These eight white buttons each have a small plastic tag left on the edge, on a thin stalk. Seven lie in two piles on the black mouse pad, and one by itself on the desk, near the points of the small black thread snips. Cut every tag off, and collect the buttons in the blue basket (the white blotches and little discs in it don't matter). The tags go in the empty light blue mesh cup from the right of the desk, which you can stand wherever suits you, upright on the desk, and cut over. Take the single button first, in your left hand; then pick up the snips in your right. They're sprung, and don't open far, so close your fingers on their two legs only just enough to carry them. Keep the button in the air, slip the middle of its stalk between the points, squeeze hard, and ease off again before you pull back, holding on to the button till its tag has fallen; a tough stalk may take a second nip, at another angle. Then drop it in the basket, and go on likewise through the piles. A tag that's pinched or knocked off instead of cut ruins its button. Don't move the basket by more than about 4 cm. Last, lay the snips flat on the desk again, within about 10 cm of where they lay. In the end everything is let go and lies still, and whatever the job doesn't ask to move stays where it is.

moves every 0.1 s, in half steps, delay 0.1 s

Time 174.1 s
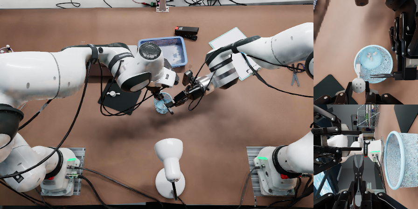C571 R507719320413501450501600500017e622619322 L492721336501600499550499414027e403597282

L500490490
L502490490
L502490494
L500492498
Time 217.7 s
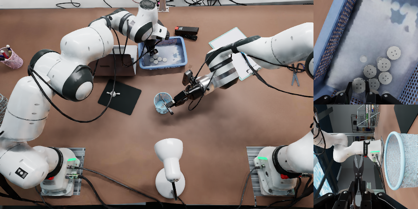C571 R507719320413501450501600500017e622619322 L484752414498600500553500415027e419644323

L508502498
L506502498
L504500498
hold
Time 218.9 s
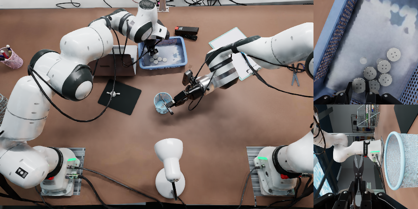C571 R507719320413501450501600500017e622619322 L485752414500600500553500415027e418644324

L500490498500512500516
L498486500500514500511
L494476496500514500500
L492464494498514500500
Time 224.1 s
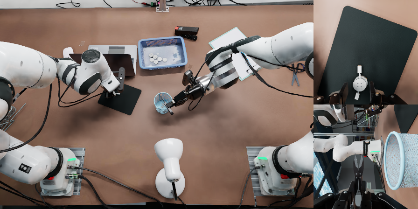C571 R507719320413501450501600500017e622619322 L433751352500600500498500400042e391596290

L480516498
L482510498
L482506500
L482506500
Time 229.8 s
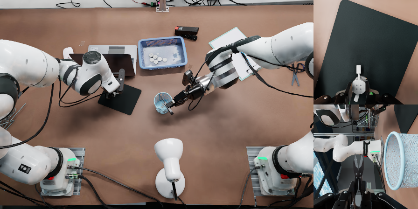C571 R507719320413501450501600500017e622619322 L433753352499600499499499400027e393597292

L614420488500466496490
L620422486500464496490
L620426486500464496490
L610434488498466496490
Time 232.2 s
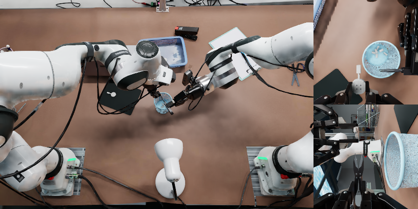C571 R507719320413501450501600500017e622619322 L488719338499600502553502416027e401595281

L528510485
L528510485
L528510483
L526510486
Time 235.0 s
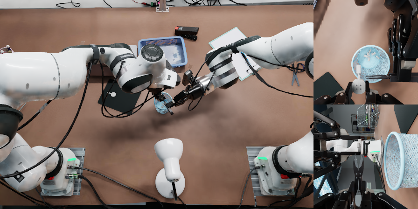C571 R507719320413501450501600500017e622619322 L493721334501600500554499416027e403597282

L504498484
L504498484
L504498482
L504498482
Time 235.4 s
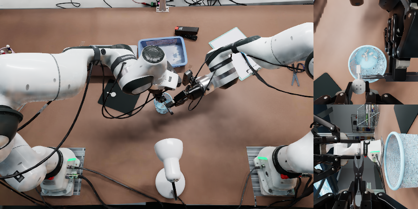C571 R507719320413501450501600500017e622619322 L494721333501600499553499415027e403597282

L506500480
L504500484
L500500488
L498500492
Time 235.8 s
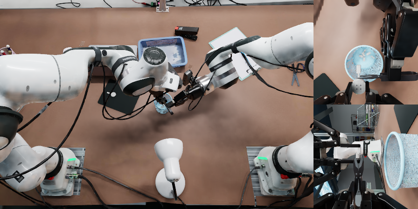C571 R507719320413501450501600500017e622619322 L495721331501600499552499415027e403597282

L498500494
L498500494
L498500494
L498500494
L496500496
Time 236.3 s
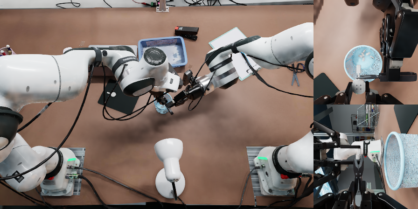C571 R507719320413501450501600500017e622619322 L495721330501600499553499415027e403597282

L496500498
L494500502
L494498504
L494498504
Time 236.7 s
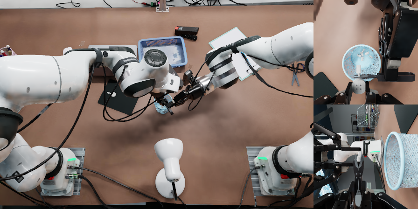C571 R507719320413501450501600500017e622619322 L495721329501600499554499416027e403597281

L496496504
L498496502
L498496500
hold
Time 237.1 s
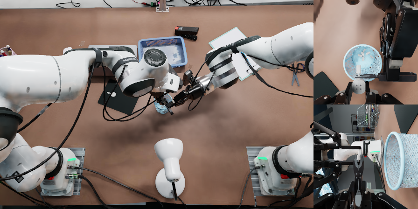C571 R507719320413501450501600500017e622619322 L495721330501600499555499416027e403596281

hold
hold
hold
hold
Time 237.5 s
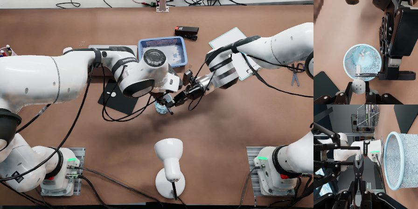C571 R507719320413501450501600500017e622619322 L495720330501600500554499416027e403596281

hold
R500500500500500500492
R500500500500500500492
R500500500500500500493
R500500500500500500495
hold
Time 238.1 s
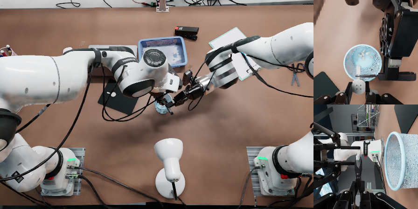C571 R507719320413501450501600500014e622619322 L495720330501600500554500416027e403596281

R502502500500500500495
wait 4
L500502502
L504502502
L506502502
L508502504
L508502504
L508502504
L508502502
L508502502
L508502502
L508500504
R502500498500500500514 L508500502
L506500502
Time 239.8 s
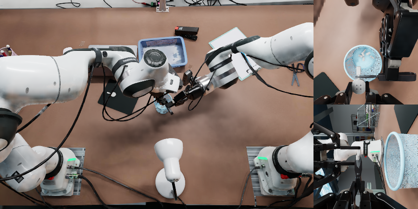C571 R507719320413501450501600500014e622619322 L495721330501600500554500416027e403596281

L504500500
R500498498500500500491
R500496498500498500490
R498496498500498500491
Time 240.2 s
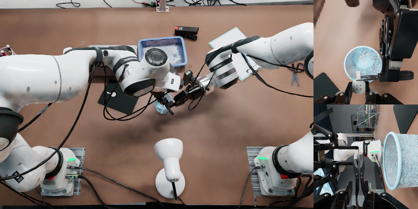C571 R508720320413501450501600500021e622619322 L496720331500600500554500416027e403597282

R498496498
R498496498
R498494498
R498494498
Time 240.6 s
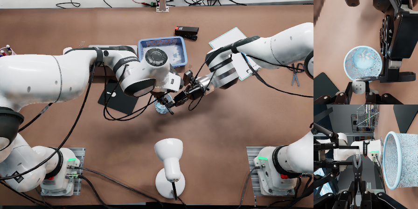C571 R508720320413501450501600500017e622619322 L496721330500600500554500416027e404597282

R498496500
R498496500
hold
hold
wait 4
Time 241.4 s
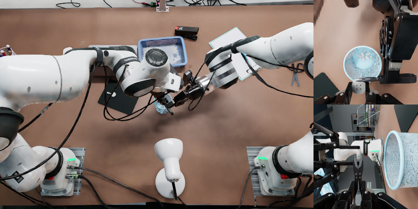C571 R507719320414501449501600500017e622619322 L496721330500600500554500416027e404597282

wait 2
L494500506
L486500510
L476500526
L465500539
L459502563
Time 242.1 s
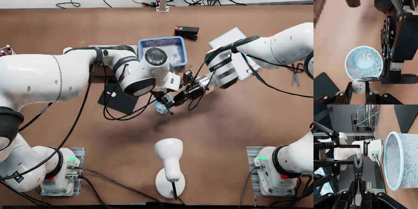C571 R507719320414501449501600500017e622619322 L495721332500600500555500417027e403597282

L457504579
L463506573
L483512578498502500490
L502518582498500500490
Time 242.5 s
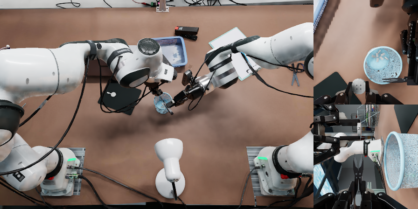C571 R507719320414501449501600500017e622619322 L489721342500600500556500417027e402597285

L513520576
L516524582498500500490
L516526588
L513520580498502502490
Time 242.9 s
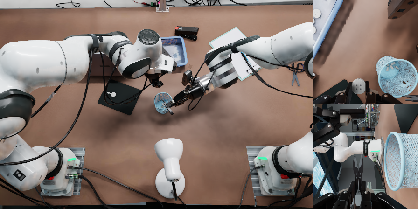C571 R507719320414501449501600500017e622619322 L491724353501600501559500419027e405601290

L512520586498500502490
L512518590
L510516582498500502490
L512518586
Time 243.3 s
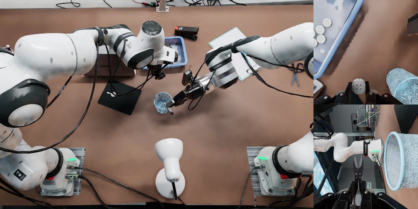C571 R507719320414501449501600500017e622619322 L493727365501600501561500421027e409606298

L514520590498500502490
L512516582
L514518586498500502490
L514518590
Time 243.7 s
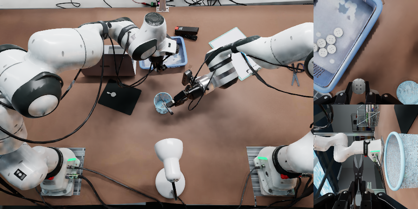C571 R507719320414501449501600500017e622619322 L495730377501600501564500423027e413613304

L512516584498502500490
L514516588498500500490
L516518594
L514516584498502500490
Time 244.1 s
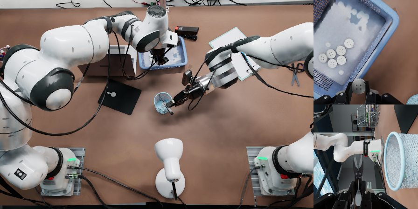C571 R507719320414501449501600500017e622619322 L496733388500600501566500425027e416622311

L516520588498500500490
L518524592
L516522584498502500490
L517534580502500496490
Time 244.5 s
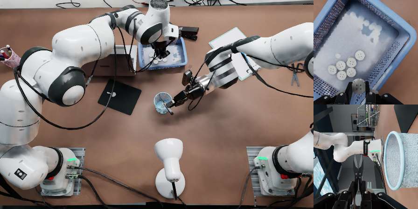C571 R507719320414501449501600499017e622619322 L498736400500600500568500427027e420633317

L517542572506500492490
L511534554506500492490
L509532544506500492490
L507528536506500494490
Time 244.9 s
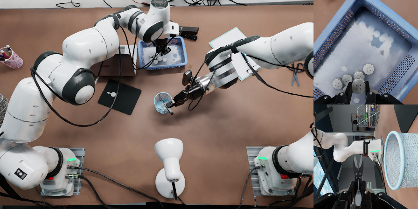C571 R507719320414501449501600499017e622619322 L500743408502600502570500429027e422643321

L507526532506500494490
L508518526506500494490
L506518524504500494490
L504514520
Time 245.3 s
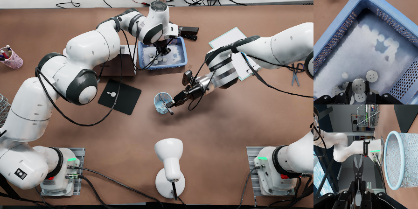C571 R507719320414501449501600500017e622619322 L500748411503600504571500429027e423647322

L504512520504498496490
L504512520
L504512518
L504514518504498496490
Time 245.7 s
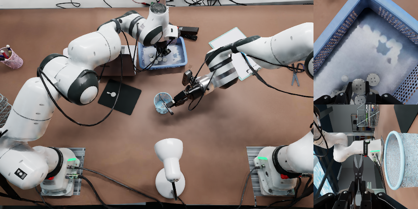C571 R507719320414501449501600500017e622619322 L501751411504600504571500430027e423649322

L504510518
L504504516
L504498516
L504494514
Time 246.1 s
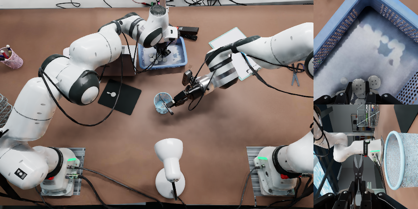C571 R507719320414501449501600500017e622619322 L501753412504600505571500430027e423650323

L504492514
L502494514
L502496512
L500498508
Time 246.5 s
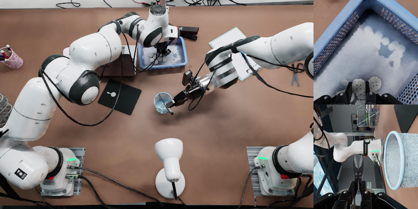C571 R507719320414501449501600500017e622619322 L501752413505600506572501430027e423650323

L502500504
hold
hold
hold
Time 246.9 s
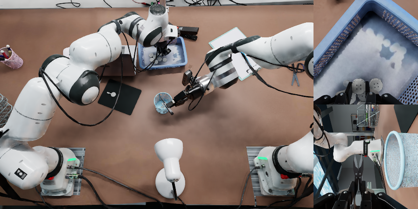C571 R507719320414501449501600500017e622619322 L501752414505600506572501430027e423651323

hold
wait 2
L500496498498484498516
L500492498496470498516
L500490498496456496516
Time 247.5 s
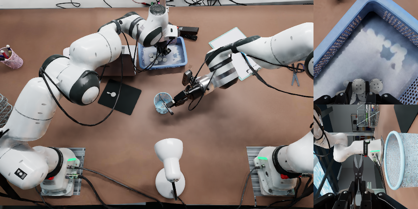C571 R507719320414501449501600500017e622619322 L501752414505600507574501433029e423651323

L500488496496452496511
L496478492494450498500
L496468488494448500500
L486438474492448504500
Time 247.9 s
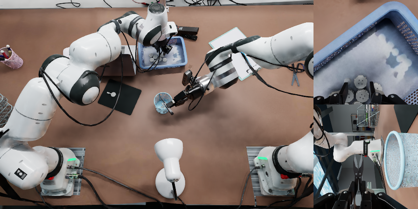C571 R507719320414501449501600500017e622619322 L501751415506600506588498452042e423650323

L477412460488448508500
L467410433486452510500
L460418413486456510500
L458442409486464508500
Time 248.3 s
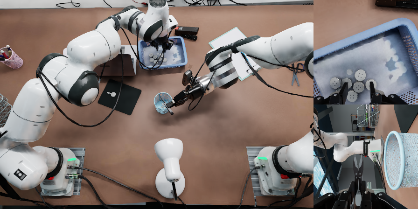C571 R507719320414501449501600500017e622619322 L501742412504600505597497476042e423646321

L450460395488464508500
L444468385490462506500
L446472391494466504500
L446470387496464504500
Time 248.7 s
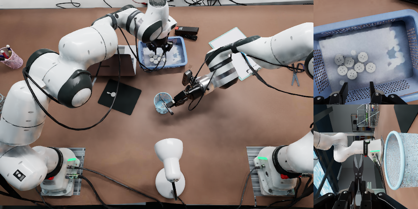C571 R507719320414501449501600500017e622619322 L499737402502600501600498494042e422634316

L442468383496462504500
L446470391496464502500
L444470387496464502500
L442468385498462500500
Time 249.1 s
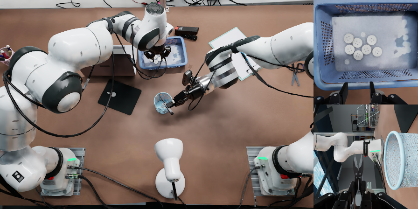C571 R507719320414501449501600500017e622619322 L495734390501600501599499511042e419622308

L444472393498464500500
L444470387498462500500
L442468383498460500500
L446470391498464500500
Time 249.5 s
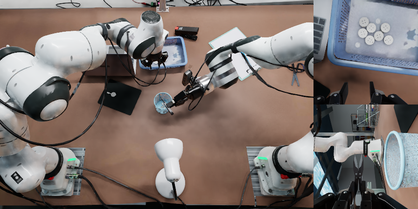C571 R507719320414501449501600500017e622619322 L492731378500600501596499529042e416613301

L440472389498464500500
L434474389498462500500
L436478399498464500500
L422484401498464500500
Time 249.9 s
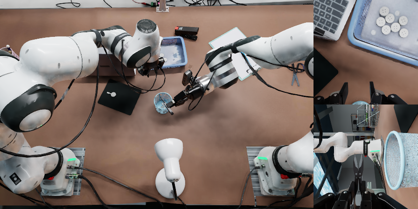C571 R507719320414501449501600500017e622619322 L488729366500600501589500545042e412605293

L412490404498462498500
L412494414498464498500
L401502424498462498500
L393508432498462498500
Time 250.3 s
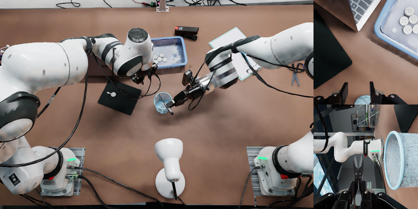C571 R507719320414501449501600500017e622619322 L480728357500600501580500560042e406600287

L399510440498464500500
L395516450498464500500
L393520460498462498500
L401520468498466498500
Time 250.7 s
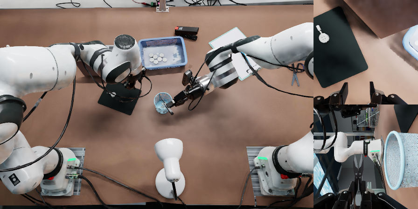C571 R507719320414501449501600500017e622619322 L468732353499600501568500574042e401596284

L396522472498464498500
L396524474498462498500
L404520474498464498500
L402522474498462498500
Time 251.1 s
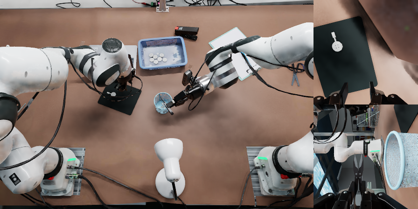C571 R507719320414501449501600500017e622619322 L456737354499600501554500584042e398595284

L400524474498460496500
L408522472498464496500
L415530470498464496500
L427532469498464498500
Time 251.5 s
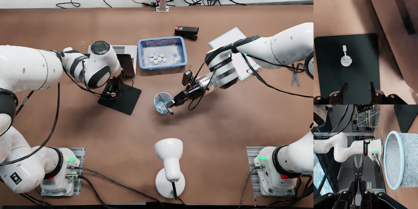C571 R507719320414501449501600500017e622619322 L444742356499600501538499592042e396595285

L443528467498470498500
L457534469498480498500
L467536471498488498500
L472540473496492498500
